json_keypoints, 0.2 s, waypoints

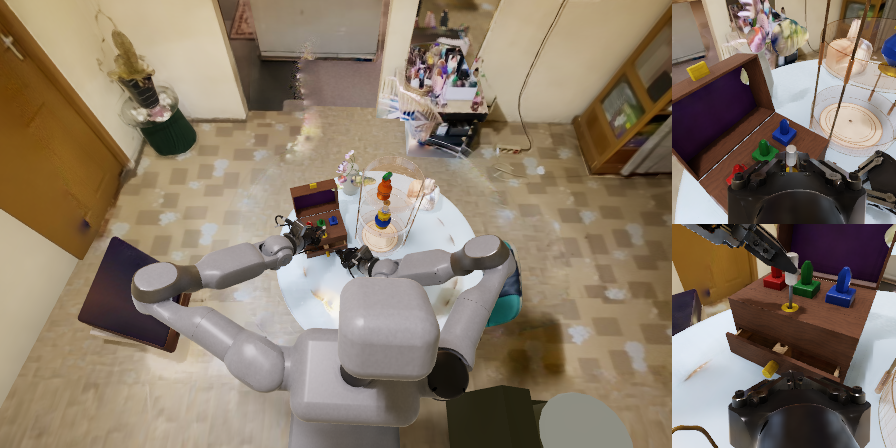R 491 70 31, 52 62 -59, 77 -64 0, 0. L 531 115 144, 62 -44 -65, -58 -82 0, 13. Camera -93 43 1331, 48 2 -88, 5 -100 0
{"right": {"points": [429.2, -3.7, 102.5, 483.5, 76.8, 31.2, 498.8, 63.9, 31.1]}, "left": {"points": [455.8, 167.6, 221.8, 521.4, 101.5, 144.3, 540.2, 128.2, 144.4]}}

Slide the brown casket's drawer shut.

{"right": {"points": [437.3, -1.2, 103.2, 491.7, 79.4, 32.1, 507.0, 66.6, 32.1]}, "left": {"points": [455.9, 167.5, 221.8, 525.1, 106.6, 144.4, 536.6, 122.9, 144.4]}}
